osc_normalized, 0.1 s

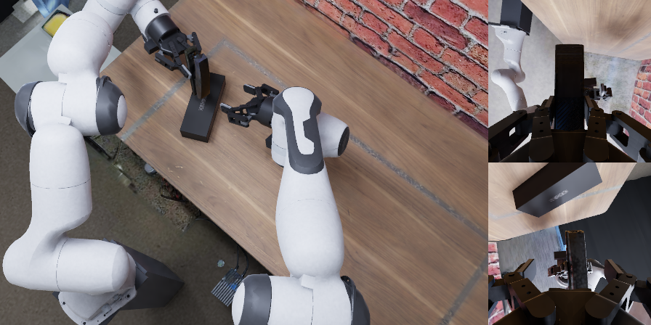R 556 268 228, -9 91 -41, -96 3 28, 85. L 549 408 229, -19 -98 -11, 97 -16 -18, 35. Camera 184 -79 1325, 22 19 -96, 65 -76 0

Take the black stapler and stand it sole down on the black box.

[0.010, 0.063, 0.056, 0.071, 0.036, -0.029, -1.00, 0.002, -0.010, 0.003, -0.060, 0.058, 0.045, 1.00]
